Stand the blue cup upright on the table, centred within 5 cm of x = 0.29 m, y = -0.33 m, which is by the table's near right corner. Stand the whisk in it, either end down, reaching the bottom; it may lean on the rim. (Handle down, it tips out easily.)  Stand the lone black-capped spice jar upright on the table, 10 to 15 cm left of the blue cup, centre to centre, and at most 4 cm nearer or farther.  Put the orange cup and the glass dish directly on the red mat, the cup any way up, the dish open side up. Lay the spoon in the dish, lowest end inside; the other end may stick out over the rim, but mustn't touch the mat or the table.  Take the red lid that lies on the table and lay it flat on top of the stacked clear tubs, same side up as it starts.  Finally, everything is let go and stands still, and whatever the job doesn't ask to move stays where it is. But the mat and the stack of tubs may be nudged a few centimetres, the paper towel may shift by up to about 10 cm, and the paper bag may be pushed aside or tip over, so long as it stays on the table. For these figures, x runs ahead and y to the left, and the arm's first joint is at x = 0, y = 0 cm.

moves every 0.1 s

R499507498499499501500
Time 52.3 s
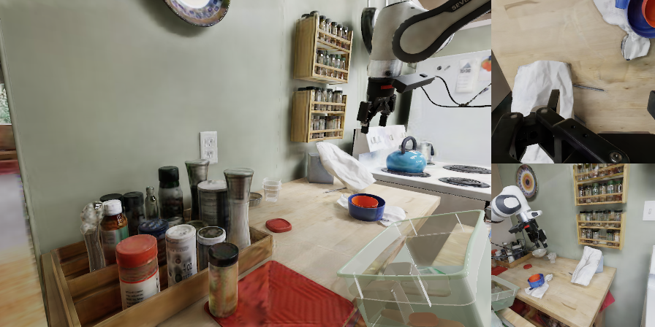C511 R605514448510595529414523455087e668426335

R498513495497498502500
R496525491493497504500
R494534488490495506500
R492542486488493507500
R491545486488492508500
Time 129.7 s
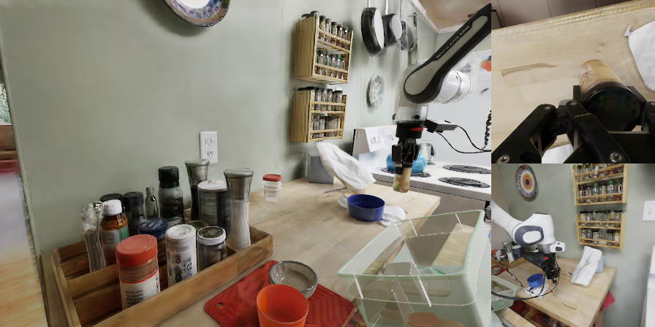C511 R637550452498600498413498451048e666419358

R523521521502498498490
R517520517502498498490
R512518515502498498490
R508516513502498498490
R507515512502497499490
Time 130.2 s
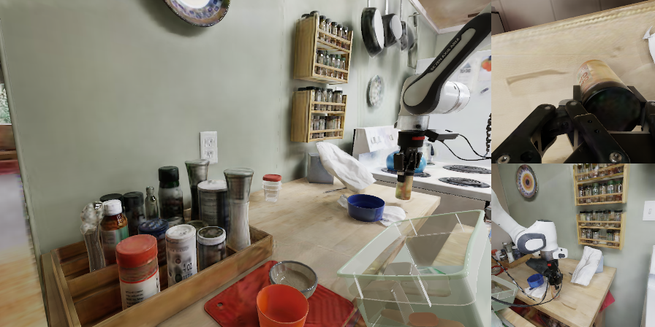C511 R640557453499600498413499451048e663418365

R506513512502497499490
R506510512502497499490
R504509511
R503509511
R502509510
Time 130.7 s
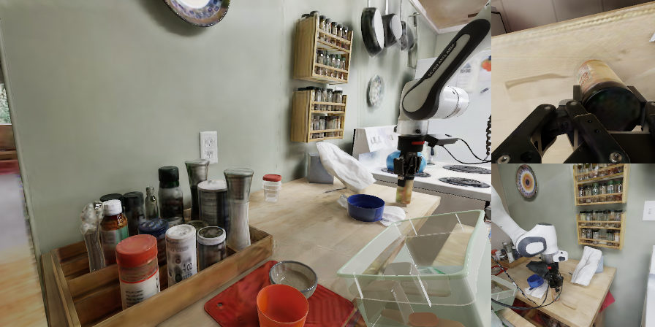C511 R641561453500600499413500451048e661418368

R502508510
R501506510
R501503511
R501502511
R501501511
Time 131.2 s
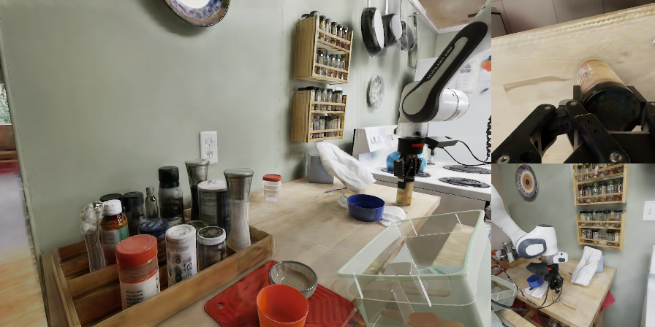C511 R641562453501600499413500451048e660418370

R501501511
R501501511
R501501511
R501501510
R501500508
R502500507
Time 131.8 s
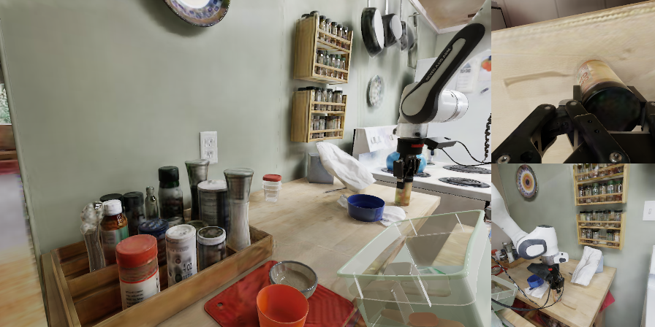C511 R641563454500600500414500449048e659417371

R501499506
R501498505
R501498505
R501498505
R501498505
R501498505
R501498504
R501499504
R501499502
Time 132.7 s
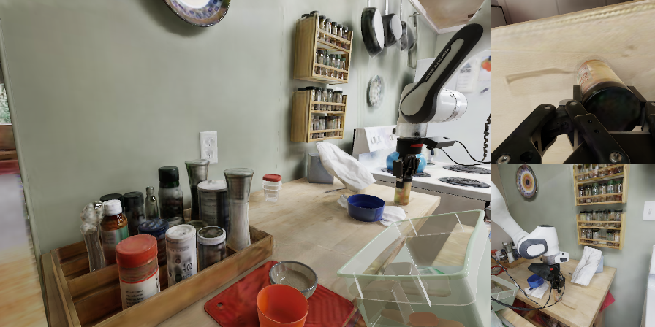C511 R641562455500600500414500449048e659417372

hold
hold
hold
R501500501499501500534
R501500500499501500534
R501500500499500500534
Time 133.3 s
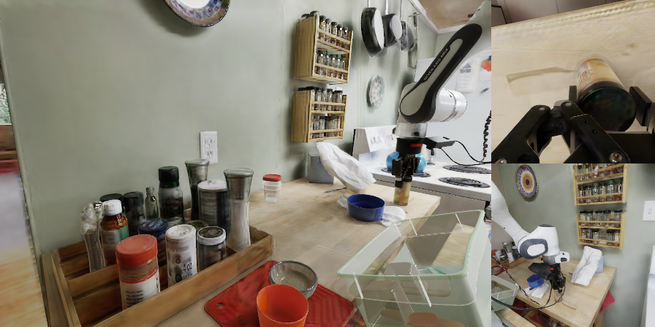C511 R641562456500600501414500450060e659418372

R501500499499500500526
R501501498499500500516
R501501497499500499507
R502501497
R502501497
R502501497
R502501497
R502501497
R502501497
R502501497
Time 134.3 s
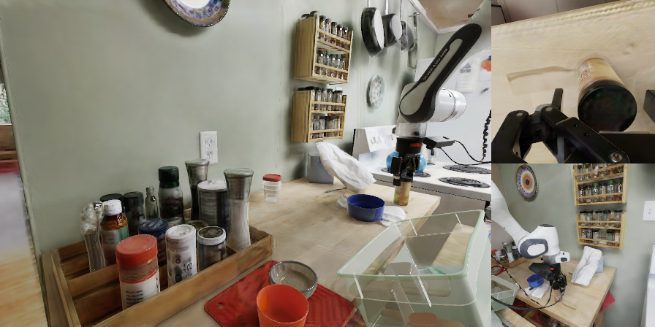C511 R641562456500600500414500449082e659418372

R501494498
R501486499
R501472500
R500461500
R492455498502501500500
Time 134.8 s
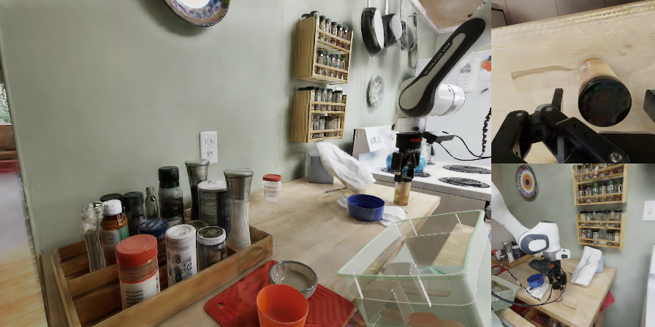C511 R641557456501600498414500448082e660418368

R483454495504501499500
R470465491504500498500
R461478488504500497500
R467489489503501498500
R464498488503501498500
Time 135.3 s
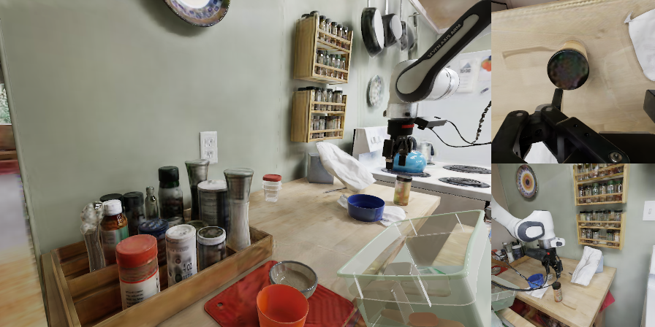C511 R631546455504600502415504447082e663418359

R461502486503501498500
R467503488
R463505485503500498460
R460508484503500497460
R468507487503501498460
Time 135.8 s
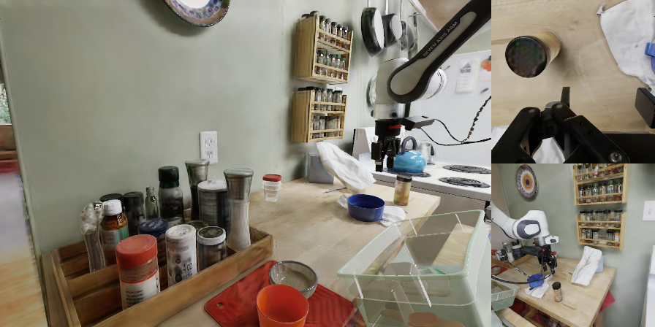C511 R618547450508600504416508446063e661418359

R466509484503501498462
R465509482504500498472
R461509477505500498482
R458509473505500498493
R459510470505500498500
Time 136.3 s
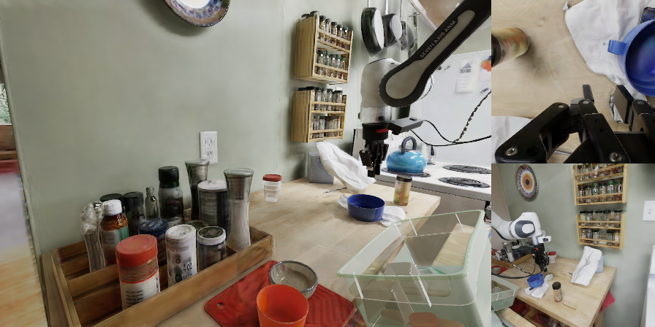C511 R605549442512599507418514445030e657418360

R461510469504500498500
R463510468504500499500
R465510467504500499500
R466509467503501499500
R469508469503501500500
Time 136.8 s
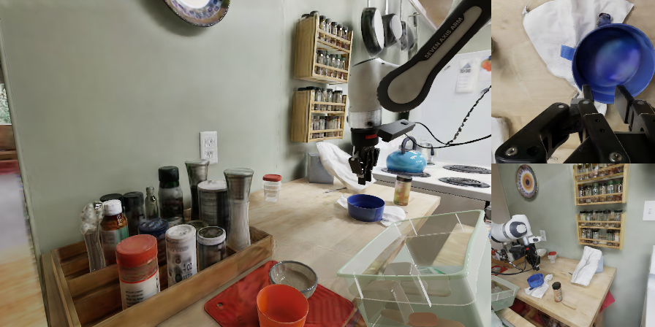C511 R593552431516598511419519444030e654417360

R474507474
R478505478
R481504482
R482504484501502501500
R483503486
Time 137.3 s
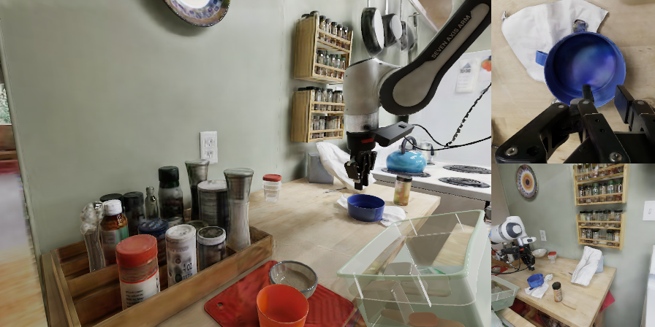C511 R587553424517598513420521444030e652417360

R484503487
R487502490
R488502491
R489502490
R488502488
